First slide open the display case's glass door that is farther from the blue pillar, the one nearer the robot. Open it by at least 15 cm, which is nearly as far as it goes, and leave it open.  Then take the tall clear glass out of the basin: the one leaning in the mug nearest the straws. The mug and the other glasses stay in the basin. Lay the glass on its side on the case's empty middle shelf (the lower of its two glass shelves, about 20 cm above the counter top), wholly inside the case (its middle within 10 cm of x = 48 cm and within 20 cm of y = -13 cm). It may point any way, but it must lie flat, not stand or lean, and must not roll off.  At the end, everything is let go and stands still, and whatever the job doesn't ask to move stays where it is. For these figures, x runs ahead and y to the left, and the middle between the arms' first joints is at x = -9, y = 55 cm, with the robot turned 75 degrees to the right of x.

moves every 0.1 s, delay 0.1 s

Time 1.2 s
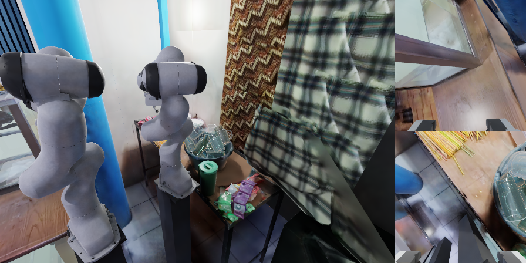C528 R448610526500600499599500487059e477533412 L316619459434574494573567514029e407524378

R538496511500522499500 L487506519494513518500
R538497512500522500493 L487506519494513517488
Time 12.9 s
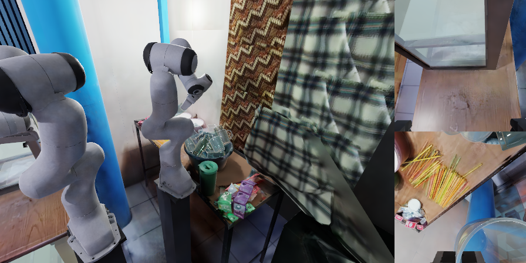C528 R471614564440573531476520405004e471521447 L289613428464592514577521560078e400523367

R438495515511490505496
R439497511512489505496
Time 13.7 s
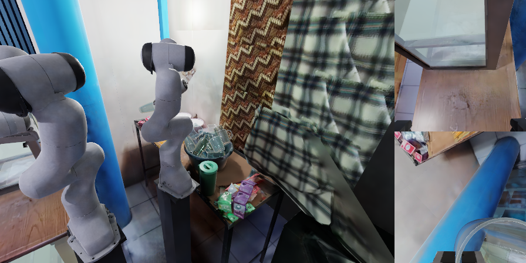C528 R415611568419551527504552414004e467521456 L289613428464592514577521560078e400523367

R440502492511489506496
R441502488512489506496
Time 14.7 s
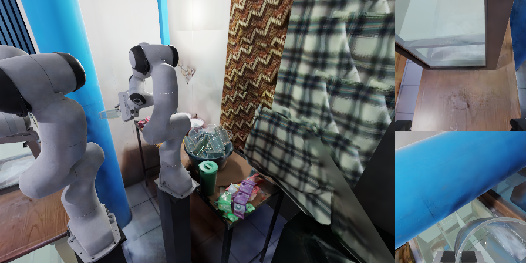C528 R356615548404527505521583448004e450523470 L289613428464592514577521560078e400523367

R443508472512490505496
R441509470511489505496
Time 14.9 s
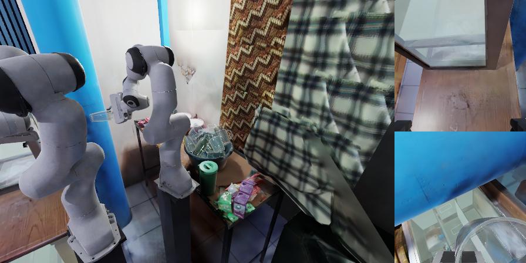C528 R344616542403523500521588458004e445525472 L289613428464592514577521560078e400523367

R441509471511489506496
R442509473512489506496
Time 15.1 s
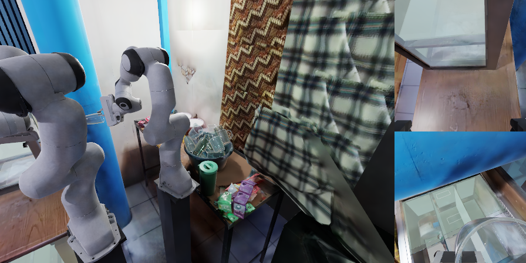C528 R329618533402519491521593470004e438528476 L289613428464592514577521560078e400523367

R443510472512489506496
R442508471511489505496
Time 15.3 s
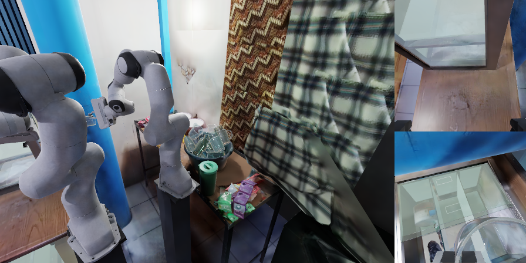C528 R317620526403517483520596481004e431531478 L289613428464592514577521560078e400523367

R442509472511490505496
R443510473511490505496
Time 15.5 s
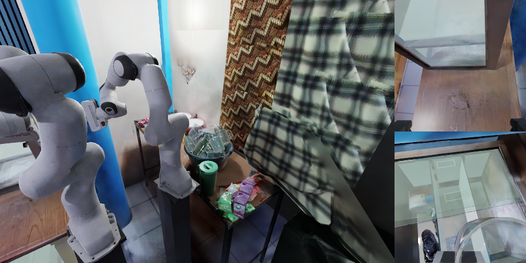C528 R308621522404515478518598488004e426534480 L289613428464592514577521560078e400523367

R445510473511490505496
R456508479509492504496
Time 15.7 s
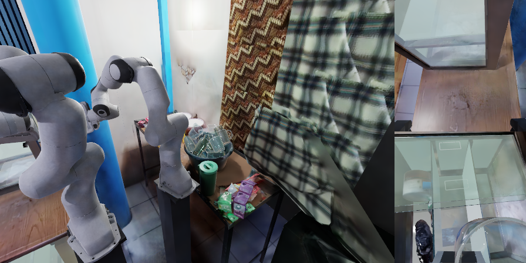C528 R294623514405513470514599499004e418540482 L289613428464592514577521560078e400523367

R466506485507494503496
R483503494503497501496
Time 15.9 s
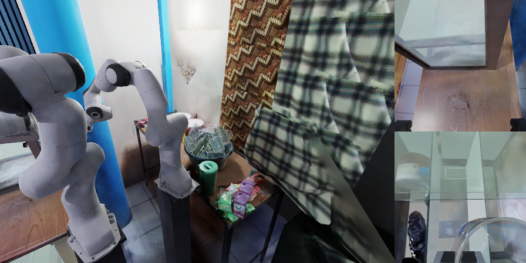C528 R286624510407512466511599505004e414543482 L289613428464592514577521560078e400523367

R494503500
R501502503
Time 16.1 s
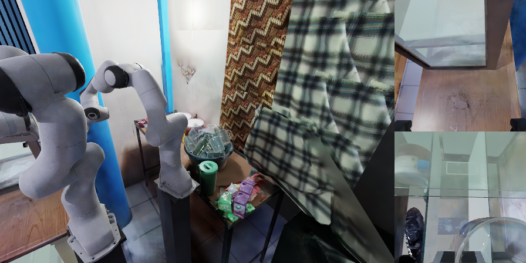C528 R285624510407513466511599505004e413544483 L289613428464592514577521560078e400523367

hold
hold
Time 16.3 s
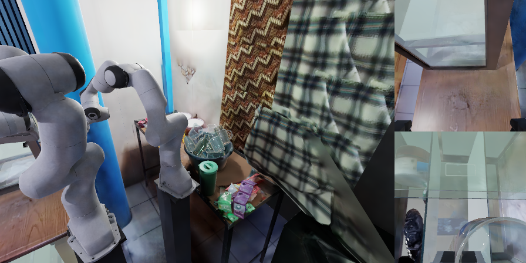C528 R285624510407513466511599505004e413544483 L289613428464592514577521560078e400523367

hold
R488501491
R476502483
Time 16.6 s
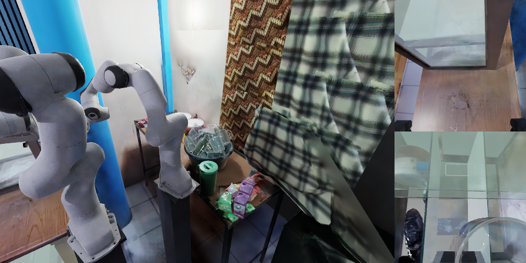C528 R285624509407513466511599505004e412545482 L289613428464592514577521560078e400523367

R463503475
R459503474
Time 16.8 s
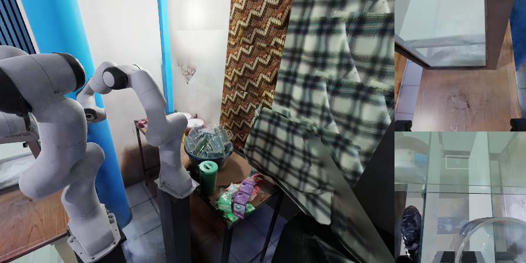C528 R279624505407513465511599505004e410547482 L289613428464592514577521560078e400523367

R459502475
R459503475
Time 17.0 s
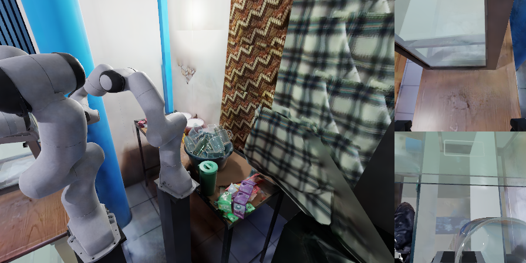C528 R271625499407513465511599506004e405550480 L289613428464592514577521560078e400523367

R462504477
R465503479
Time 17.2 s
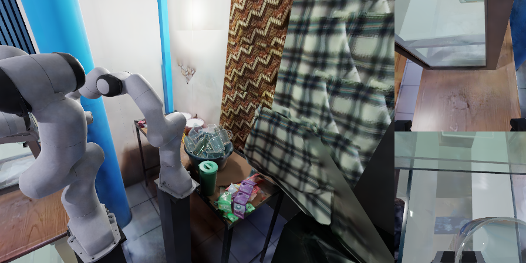C528 R263625493407513465511599506004e401555478 L289613428464592514577521560078e400523367

R471503484
R474503486
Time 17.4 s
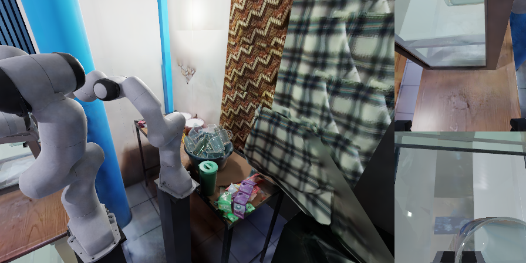C528 R255626488407513465511599506004e396560476 L289613428464592514577521560078e400523367

R481505491
R487507494
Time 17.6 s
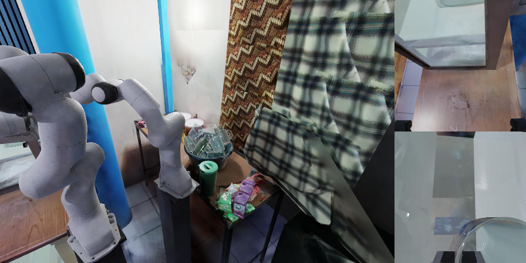C528 R251627485407512465511599505004e394564475 L289613428464592514577521560078e400523367

R494508499
R497508501
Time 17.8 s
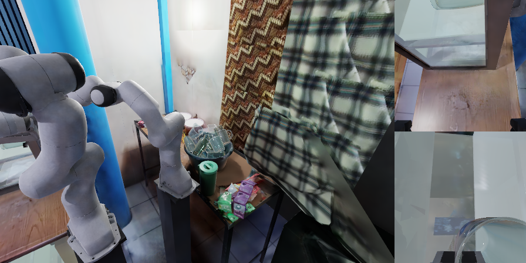C528 R250629485407513466511599505004e393566475 L289613428464592514577521560078e400523367

R499505501
hold
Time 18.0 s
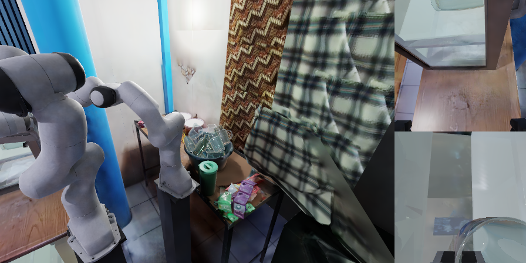C528 R249630485407513466512599505004e392566475 L289613428464592514577521560078e400523367

hold
hold
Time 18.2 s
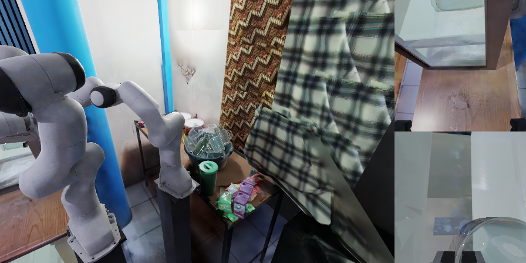C528 R249630485407513466512599505004e392567475 L289613428464592514577521560078e400523367

R499501501501500500526
R499501500500500500526
R500501500500500500522
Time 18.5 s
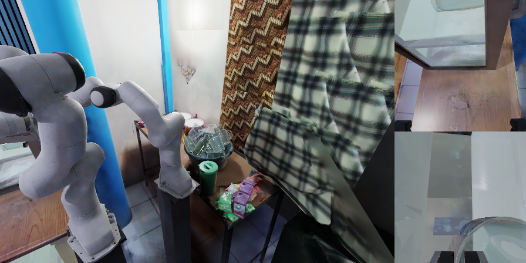C528 R249629485407513466511599506028e392567475 L289613428464592514577521560078e400523367

hold
hold
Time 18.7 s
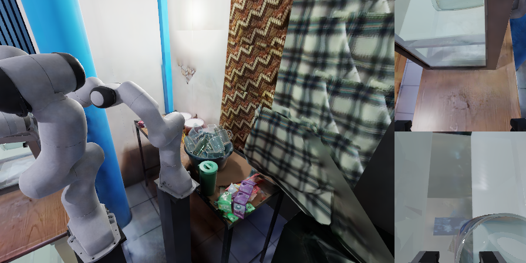C528 R249630485407513466511599506031e392567475 L289613428464592514577521560078e400523367

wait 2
R508500505
R516500511
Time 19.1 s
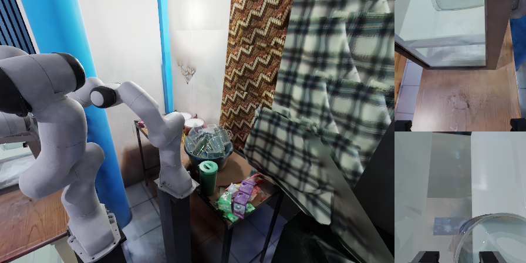C528 R250630485407513466512599506031e393566476 L289613428464592514577521560078e400523367

R523498516
R525497516
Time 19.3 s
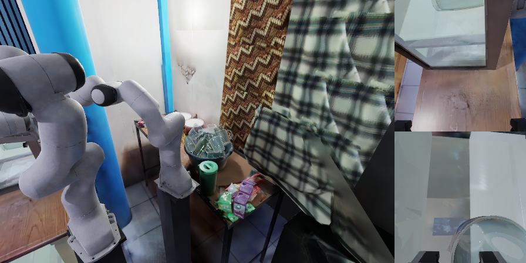C528 R254630489407513466512599506031e395563477 L289613428464592514577521560078e400523367

R531496518500499500519
R536494521500500500519
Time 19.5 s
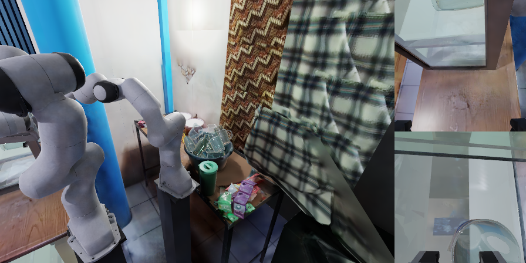C528 R258630492407513466512599506034e397560479 L289613428464592514577521560078e400523367

R540492525500500500529
R539492523500499501516
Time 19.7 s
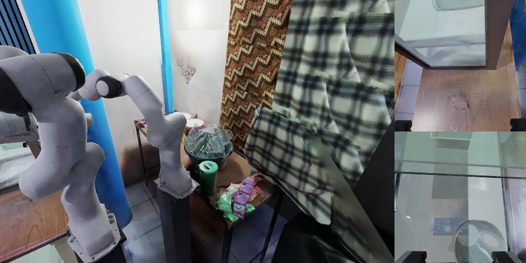C528 R266628497407513466512599506053e402555480 L289613428464592514577521560078e400523367

R532494518500499500521
R527496516500499500510
